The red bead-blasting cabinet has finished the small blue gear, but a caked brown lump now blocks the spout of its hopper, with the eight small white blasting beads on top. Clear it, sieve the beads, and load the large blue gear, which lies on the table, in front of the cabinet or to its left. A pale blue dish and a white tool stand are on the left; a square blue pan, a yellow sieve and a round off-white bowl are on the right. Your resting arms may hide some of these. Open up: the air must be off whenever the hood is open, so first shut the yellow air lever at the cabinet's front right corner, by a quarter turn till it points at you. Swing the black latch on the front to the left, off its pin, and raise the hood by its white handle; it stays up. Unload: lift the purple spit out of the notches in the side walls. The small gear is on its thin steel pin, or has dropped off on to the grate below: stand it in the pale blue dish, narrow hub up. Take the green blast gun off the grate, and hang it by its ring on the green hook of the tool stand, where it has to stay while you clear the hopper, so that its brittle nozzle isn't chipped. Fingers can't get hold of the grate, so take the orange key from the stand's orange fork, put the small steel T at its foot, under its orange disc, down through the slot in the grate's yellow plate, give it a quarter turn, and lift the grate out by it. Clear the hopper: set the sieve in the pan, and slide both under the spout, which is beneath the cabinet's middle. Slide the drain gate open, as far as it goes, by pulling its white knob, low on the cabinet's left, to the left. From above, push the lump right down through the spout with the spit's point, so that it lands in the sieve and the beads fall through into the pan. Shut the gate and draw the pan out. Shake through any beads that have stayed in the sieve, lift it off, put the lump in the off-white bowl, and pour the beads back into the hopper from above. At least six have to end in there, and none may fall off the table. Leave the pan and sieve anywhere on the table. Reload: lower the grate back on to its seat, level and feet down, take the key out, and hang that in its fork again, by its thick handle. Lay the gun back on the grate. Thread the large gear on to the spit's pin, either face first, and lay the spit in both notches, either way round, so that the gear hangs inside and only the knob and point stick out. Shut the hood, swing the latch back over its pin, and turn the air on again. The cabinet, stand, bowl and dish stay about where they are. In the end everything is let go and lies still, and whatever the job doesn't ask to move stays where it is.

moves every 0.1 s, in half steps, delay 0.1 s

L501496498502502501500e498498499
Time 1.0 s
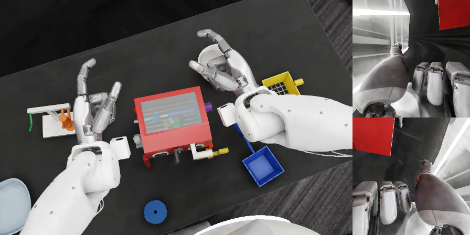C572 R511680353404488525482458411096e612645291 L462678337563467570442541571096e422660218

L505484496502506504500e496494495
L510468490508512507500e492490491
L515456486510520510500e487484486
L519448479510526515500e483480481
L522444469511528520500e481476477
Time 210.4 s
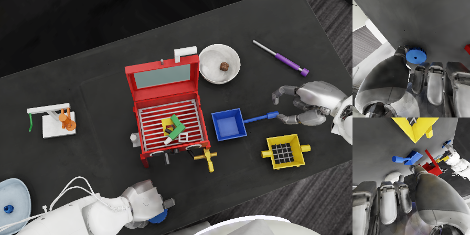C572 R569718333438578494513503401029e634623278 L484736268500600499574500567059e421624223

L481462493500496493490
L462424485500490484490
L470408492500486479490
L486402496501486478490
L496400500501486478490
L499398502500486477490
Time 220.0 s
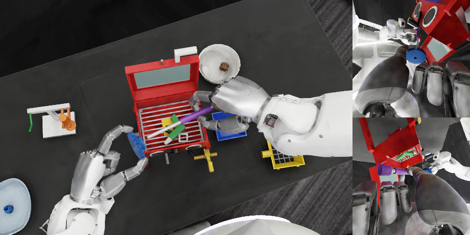C572 R512687319437578500536529412011e613608290 L477685298586514549455473585059e413652196

R495498497
R495498497500498500492e507510500
R495498497e510512499
R497500498
R495500497501498498492
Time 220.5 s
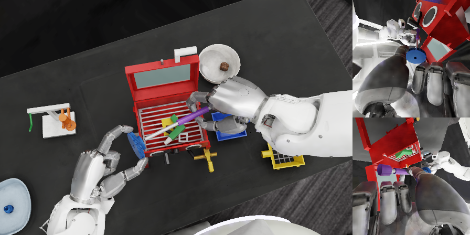C572 R510686318437578499537529412011e614609290 L477685298586514549455473585059e413652196

R497500498
hold
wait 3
R497498498
R496498495
R496500495
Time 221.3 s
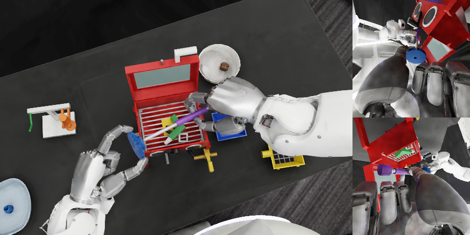C572 R509686317438578499539530413011e613609290 L477685298586514549455473585059e413652196

R495500497
R493498496
R493498496
R494498499
R494498499e504510500
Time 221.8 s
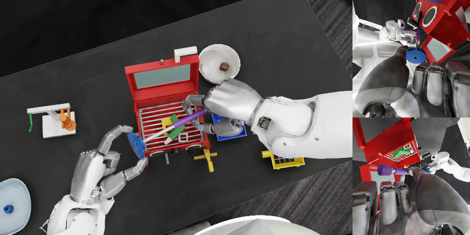C572 R508686316438579499539529413011e612609291 L477685298586514550455473585059e413652196

R495498497e504510500
R495498497
R496498500
hold
hold
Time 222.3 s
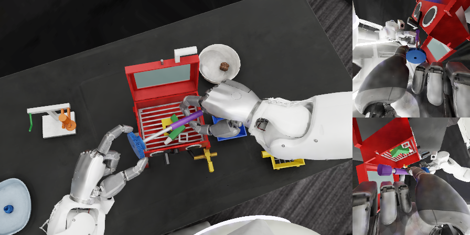C572 R507686316438579499539529413011e611610291 L477685298586514550455473585059e413653197

hold
R491498495 L509502505
R484498488 L517504510
R480498486 L521504512
R479496488 L521504512e507522504
R479496488 L521504512e509526501
R479498488 L519506511
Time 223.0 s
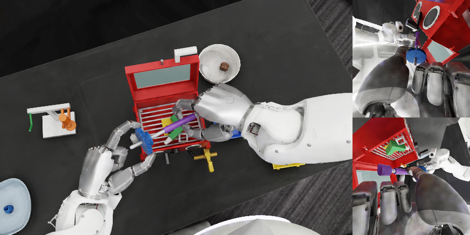C572 R502685313438578499539530413011e608609293 L482686301586514550455473585059e414655199

R490498494 L510502506500500500521
L503500502500502500521
L500500500499500502512
hold
hold
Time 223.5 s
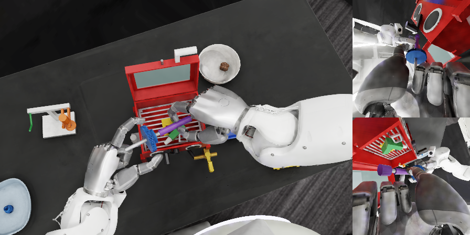C572 R500685312438578499539530413011e607609293 L484686302586514549456473586074e415656200

hold
hold
L491494495
L483486490
L479484488e496502470
Re507510500 L481484489e497504468
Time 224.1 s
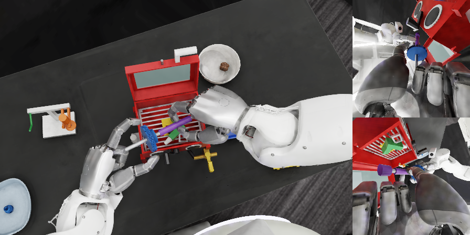C572 R500685312438578499539530413011e607609293 L481683300586514549456472585074e414655197

Re507510500 L481490489
L479486488
L479484488
L484488491
L487486490500500500517
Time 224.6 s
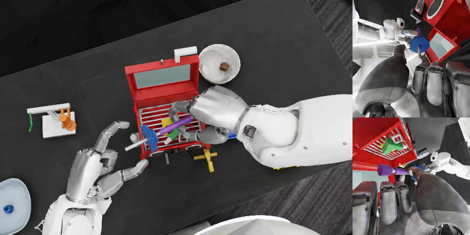C572 R500685312438578499538530413011e607610293 L476680298586514549455473585074e413654190

L484484488500500500517
L481484489500500500508e499498474
L481482489e499498474
L482486487
L481484489
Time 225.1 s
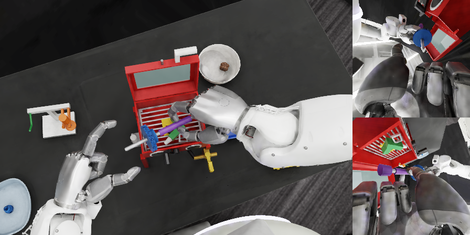C572 R500685312438578499538530413011e608610293 L471676295586514549455473585091e412652185

L483484490
L484486491
L487486490
L487488490
L488490493
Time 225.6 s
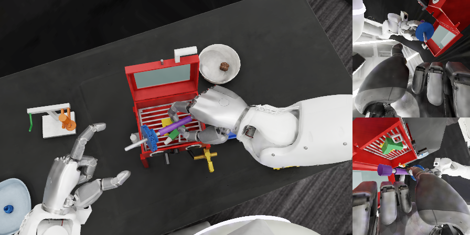C572 R500685312438578499539530413011e608610293 L467672292586514549455473585091e412649180

L490490494
L490490494
L491490495
L492492493
L494492494
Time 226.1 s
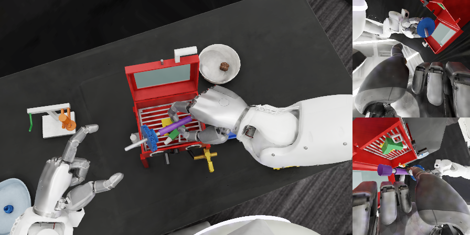C572 R500685312438578499538530413011e608610293 L464670291586514549455473585091e412647178

L493494496
L493494496
L495494497
L498494496e502506492
L498496496e502506492
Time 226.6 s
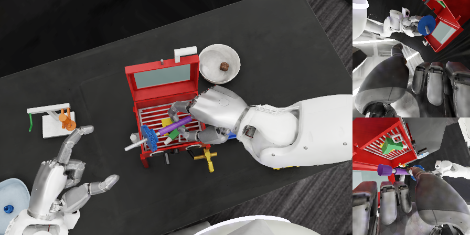C572 R500685312438578499538530413011e608610293 L463667290586514550455472585091e412646176

L496502495
L495496497
L495496497
L498494496
L498494496
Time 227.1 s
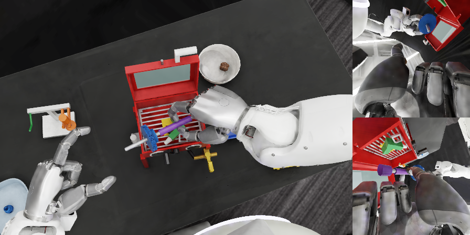C572 R500685312438578499539530413011e608610293 L461667289586514549455473585091e412646174

L495496497
L495496497
L497496498
hold
hold
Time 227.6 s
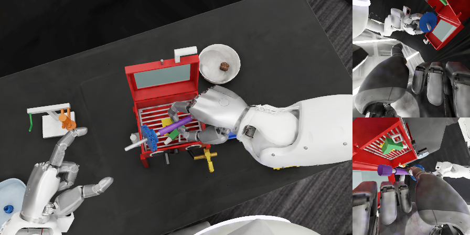C572 R500685312438578499539530413011e610610292 L460666288586514550455473585091e412645173

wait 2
R526476511
R554452522
R564444530
R564444530
R562444529
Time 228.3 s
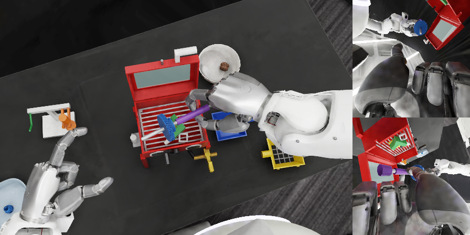C572 R513674317438579499539529413011e622608284 L460666288586514549455473585091e412645173

R561444526
R535468515
R507492504
hold
hold
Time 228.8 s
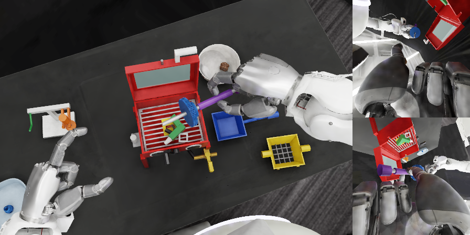C572 R521667321438578499538530413011e631609277 L460666288586514549455473585091e412645173

R498500499e499500502
R492506493501496498492e494502506
R485512487501492494492e491504511
R479518481502490492492e486508517
R472524477505488491492e481512521
R465528468506484490492e476516525
R459532463504480489492e474522529
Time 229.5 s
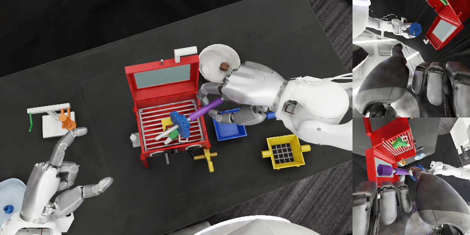C572 R514672315444583496550530419011e627612282 L460666288586514549455473585091e412645173

R455534458506480490492e470530531
R451532453508480491492e468538532
R446530450508480493492e466546531
R442528448507480495492e464556530
R439522449507482500492e464564526
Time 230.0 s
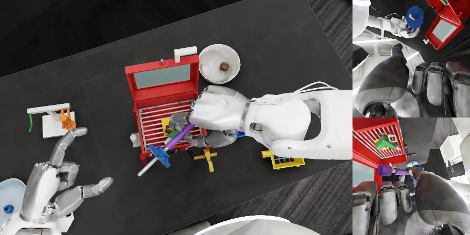C572 R500680302452587492567531433011e619623289 L460666288586514549455473585091e412645173

R440514452507486504492e466572519
R442508457506490506492e468580512
R444500465507494508492e468586503
R448494475506500510492e472592493
R455490490504508514492e475594483
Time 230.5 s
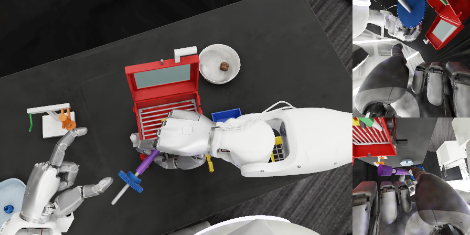C572 R484680292447585495570540441011e610645291 L460666288586514549455473585091e412645173

R465488505501514514492e481594473
R476490521500518512492e483592465
R491494536498524511492e486588455
R504500549497528510492e491584447
R519510559496532507492e494576441
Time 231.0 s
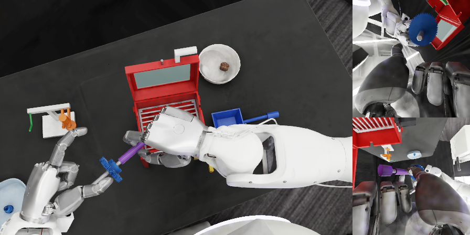C572 R480678300438578507552548429011e606668281 L460666288586514549455473585091e412645173

R532520565494536503492e496568438
R545528565493536500492e497560436
R555536561492534498492e500552436
R560542556491534495492e501544438
R562544549491530495492e502534444
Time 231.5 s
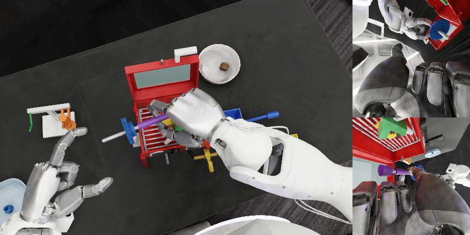C572 R493686317443579523525543413011e606684265 L460666288586514549455473585091e412645173

R558542540491526495492e503526451
R550536529494522494492e501520462
R537526519496516495492e503512471
R522516510497508498492e502506485
R509506505e501502494
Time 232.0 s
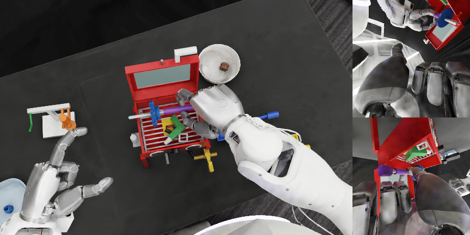C572 R504694325451583527511537408011e606689256 L460666288586514549455473585091e412645173

hold
hold
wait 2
R501502498
R501506498
R502506501501498503492
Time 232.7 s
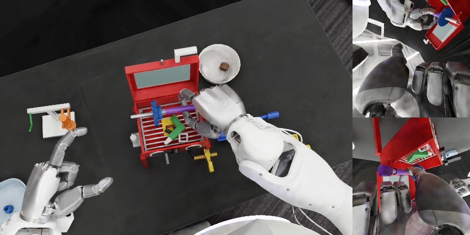C572 R504694325451583527511537408011e607689255 L460666288586514549455473585091e412645173

R502508501
R503508499
R501506498e513490510
R500506500e514490512
R503506502
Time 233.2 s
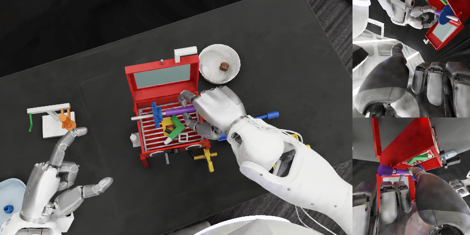C572 R505696325450582527512538408011e608689256 L460666288586514549455473585091e412645173

R502506501
R500508500
R500506500
R500506500
R500506500
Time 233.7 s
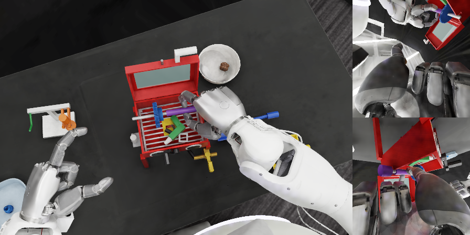C572 R505698325450582527511537408011e609688256 L460666288586514549455473585091e412645173

R500506500
R498508499
R498506499e508492507
Re509492508
hold
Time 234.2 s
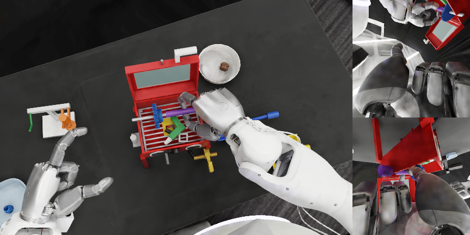C572 R505699325450582527512538408011e610688256 L460666288586514549455473585091e412645173

hold
hold
R502500501499500502518
R502500501499500502518
R501502498500500500511
hold
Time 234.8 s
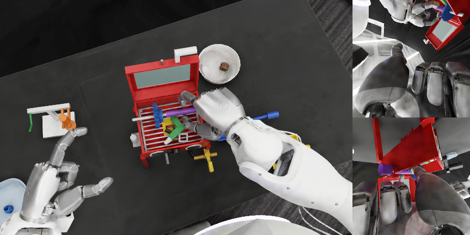C572 R505700325449582527511537408024e610687257 L460666288586514549455473585091e412645173

hold
hold
hold
R516462493500500500519
R532426488500500500519
R546426492500500500509
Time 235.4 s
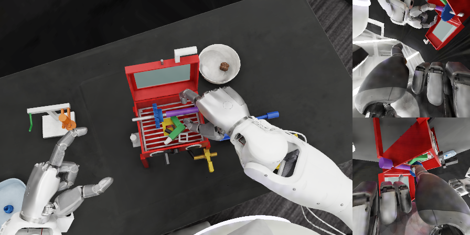C572 R508691323449582527511537408041e612686256 L460666288586514549455473585091e412645173

R557430493
R534464497e512500486
R507494500e493510489
hold
hold
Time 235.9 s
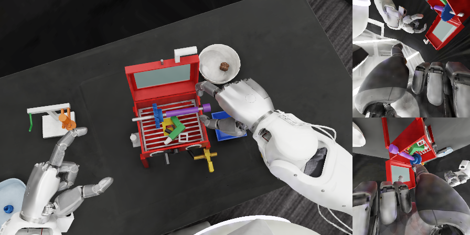C572 R515682323449582527511537408042e617685255 L460666288586514549455473585091e412645173

hold
R502494501498496503500e502500501
R501474505491486516500e502498501
R506446510485478530500e503498502
R516416512486472540500e504498500
R527398509492472546500e504498500
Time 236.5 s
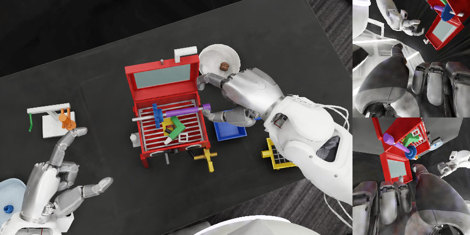C572 R517671324429570510519532407042e617684255 L460666288586514549455473585091e412645173

R534402506496478544500e505498499
R527432502499486530500e503498499
R512474500501494510500e500500500
hold
hold
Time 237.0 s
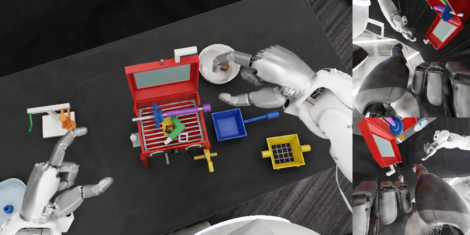C572 R522656325415553500522535409042e617684256 L460666288586514549455473585091e412645173

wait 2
R495504513e493500508
R487512543499500502500e480498527
R478520570e470494545
R470522580e462488554
R471520571e465486549
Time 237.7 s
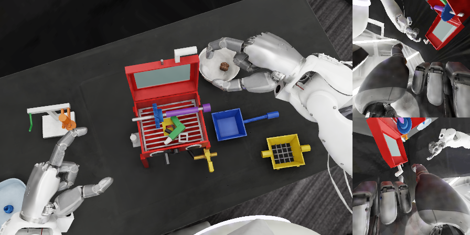C572 R518661338415553500522535409042e613683262 L460666288586514549455473585091e412645173

R480512546e477490533
R492502518e490496513
hold
hold
hold
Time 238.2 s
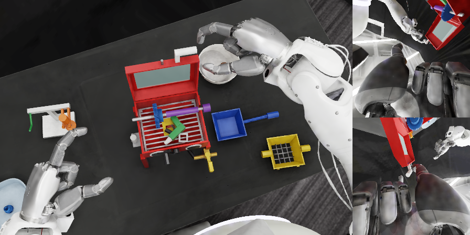C572 R515662344415553500522535409042e608681268 L460666288586514549455473585091e412645173

hold
R488500497
R475500495
R473500494
R475500495
R474500497
R485500498
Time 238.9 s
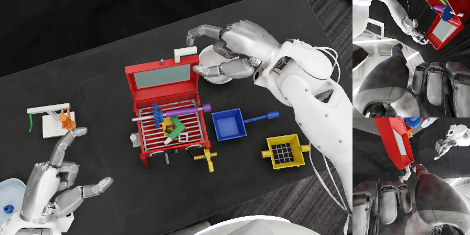C572 R508662343415553499522535409042e606682268 L460666288586514549455473585091e412645173

hold
R503498490501500498500
R506494478
R508496474499498497500
R506498473
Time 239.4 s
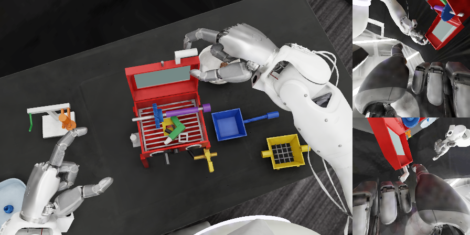C572 R509661339416554499523535409042e606683267 L460666288586514549455473585091e412645173

R505498475499496497500
R506498473
R506500473498496499500
R506502473
R506502473499498497500
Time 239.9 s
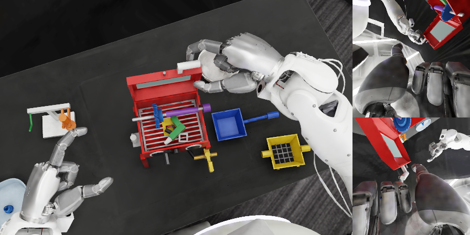C572 R510661332416554496526534410042e610683264 L460666288586514549455473585091e412645173

R506502473499498497500
R506504473498496499500
R506504473
R506506473499496497500
R508506474
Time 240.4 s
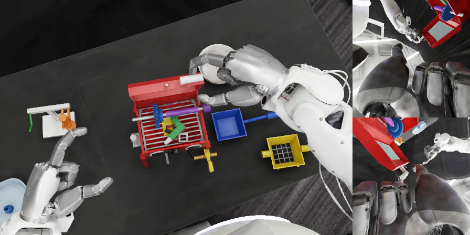C572 R512661325417556494529533410042e613684260 L460666288586514549455473585091e412645173

R506508473499498497500
R505508475499498497500
R504506486
R504506489498498499500
R505506484
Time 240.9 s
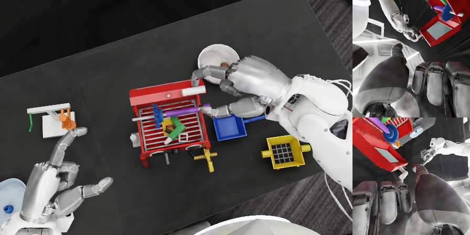C572 R513663320418557492531533411042e616684257 L460666288586514549455473585091e412645173

R503506483498498499500
R504506486
R504508486499498497500
R504506486
R503506488500498500500
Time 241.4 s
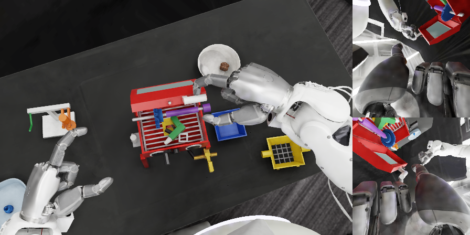C572 R514664315419558491533532411042e617684254 L460666288586514549455473585091e412645173

R503506490
R502506492500498500500
R502504492
R502504492
R501504494499498497500
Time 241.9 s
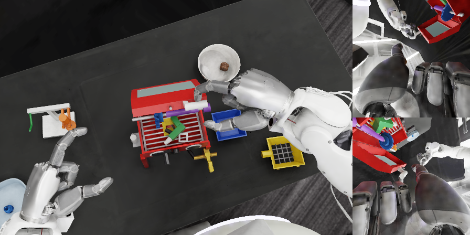C572 R514665313419558490534532411042e619684252 L460666288586514549455473585091e412645173

R501504494
R501504494
R501504494
R501504494
R501504494
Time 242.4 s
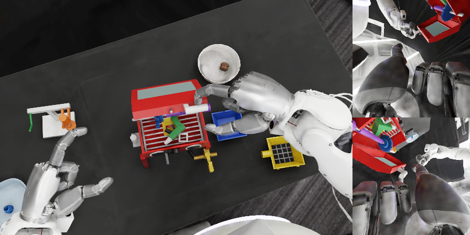C572 R515666312420559489535531412042e620684251 L460666288586514549455473585091e412645173

R501504494
R501504494
R501504494
R501504494500498500500
R503504495
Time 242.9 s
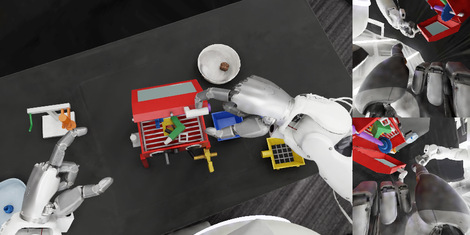C572 R515667310420559489535531412042e620684250 L460666288586514549455473585091e412645173

R501502498
hold
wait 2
R503506490499498497500
R504514481
R505518480499496497500
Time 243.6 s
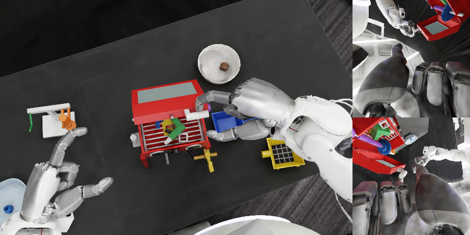C572 R516669308420559488536531412042e622684249 L460666288586514549455473585091e412645173

R505518480
R505518480500498500500
R505518480500496500500
R504520481499496497500
R503520483
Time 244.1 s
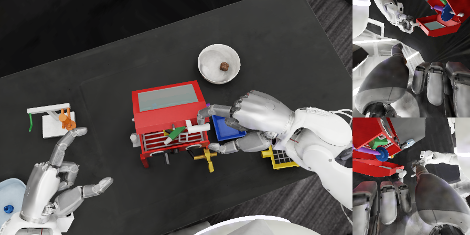C572 R517674303422560485540530413042e625683244 L460666288586514549455473585091e412645173

R505522484498496499500
R505522484
R505522484501498498500
R505522484501496498500
R504524486
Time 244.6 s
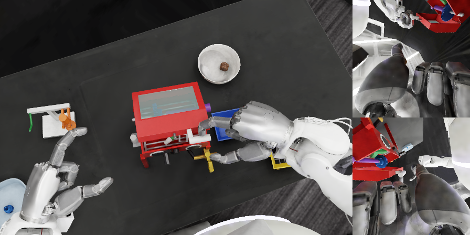C572 R518680298423561482543529414042e627682241 L460666288586514549455473585091e412645173

R503524488499498497500
R502524489
R503524490499496497500
R503526490
R503526490501496498500
